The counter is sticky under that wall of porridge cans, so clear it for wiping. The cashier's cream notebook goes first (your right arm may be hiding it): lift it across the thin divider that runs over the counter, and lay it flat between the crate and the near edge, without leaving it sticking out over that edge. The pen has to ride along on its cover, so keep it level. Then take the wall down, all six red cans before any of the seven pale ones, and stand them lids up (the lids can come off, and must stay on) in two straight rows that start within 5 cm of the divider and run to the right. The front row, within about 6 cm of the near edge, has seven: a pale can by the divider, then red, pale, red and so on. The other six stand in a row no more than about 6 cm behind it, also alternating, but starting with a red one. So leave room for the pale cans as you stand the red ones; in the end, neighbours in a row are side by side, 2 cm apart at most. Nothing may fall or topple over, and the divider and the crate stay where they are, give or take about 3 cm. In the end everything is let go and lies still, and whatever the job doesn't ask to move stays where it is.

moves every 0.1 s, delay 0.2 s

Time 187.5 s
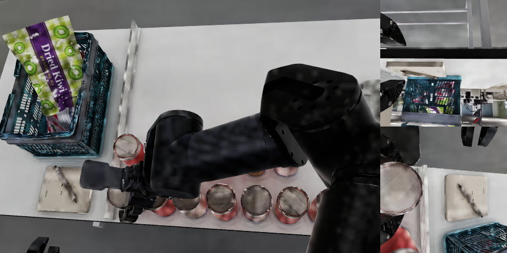C566 R430701292446584505508499600064e528593282 L380710267507531595502405531054e353614177

hold
R500500499500499500516
R500500500500499500516
R500500501500500500514
R502501501500500499506
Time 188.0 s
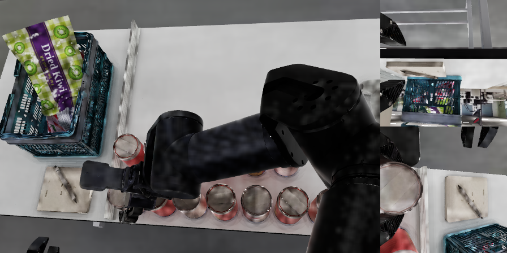C566 R429701292446584504507500600069e528593282 L380710267507531595502405531054e353614177

R502501500
hold
hold
hold
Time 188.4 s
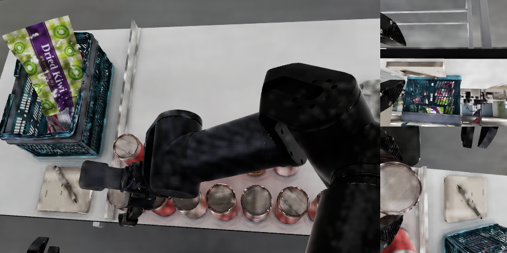C566 R429701292446584504507500600079e528593282 L380710267507531595502405531054e353614177

R501496500
R501491500
R503478501
R505468501
R507454502
R509447501
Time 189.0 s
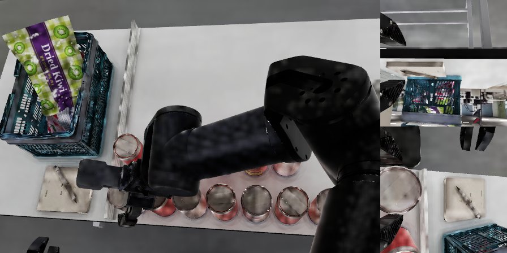C566 R431696291447585504507500600079e530589283 L380710267507531595502405531054e353614177

R515445502
R521447500
R530452499501500501505
R534455498501500501505
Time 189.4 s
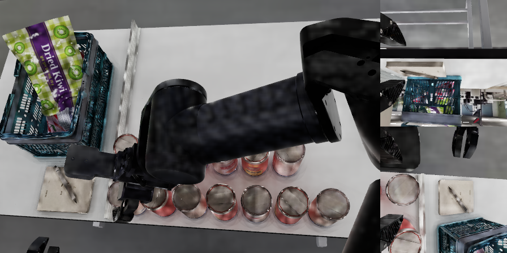C566 R436676291447585504507500600079e539577282 L380710267507531595502405531054e353614177

R533465498500500500506
R528471498
R519481499
R513489500
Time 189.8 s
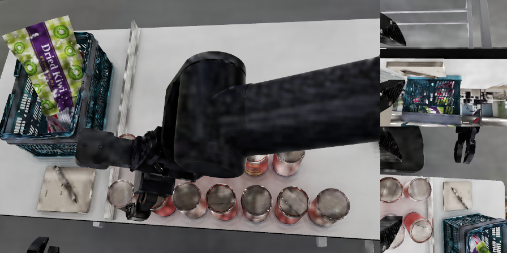C566 R449660290446584504507500600084e553566276 L380710267507531595502405531054e353614177

R506495499
R503499500
hold
hold
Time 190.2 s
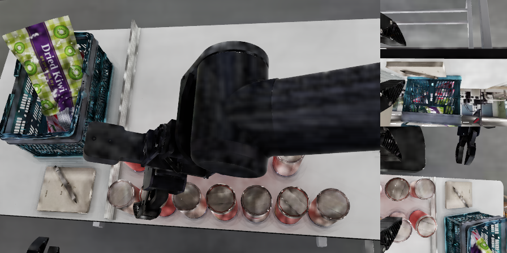C566 R453656290446584504507500600086e558562272 L380710267507531595502405531054e353614177

hold
hold
hold
hold
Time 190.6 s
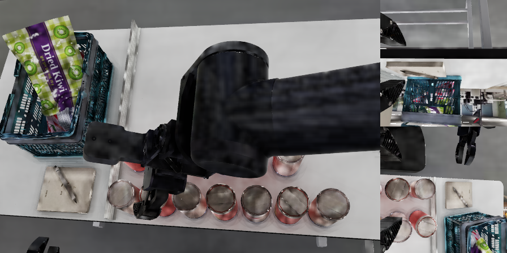C566 R453656290446584504507500600086e558562272 L380710267507531595502405531054e353614177

hold
hold
hold
hold
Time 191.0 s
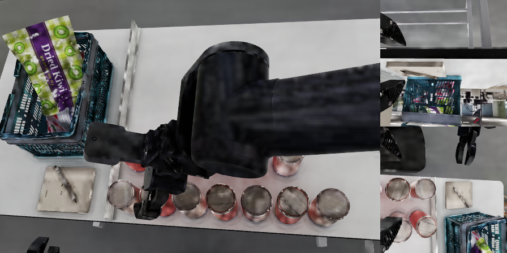C566 R453656290446584504507500600086e558562272 L380710267507531595502405531054e353614177

hold
hold
hold
hold
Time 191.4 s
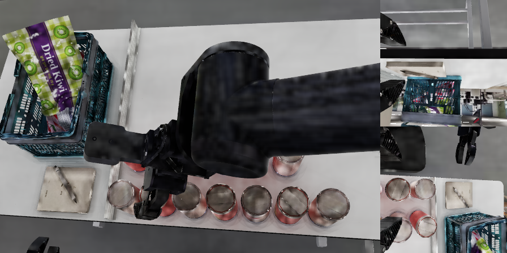C566 R453656290446584504507500600086e558562272 L380710267507531595502405531054e353614177

done
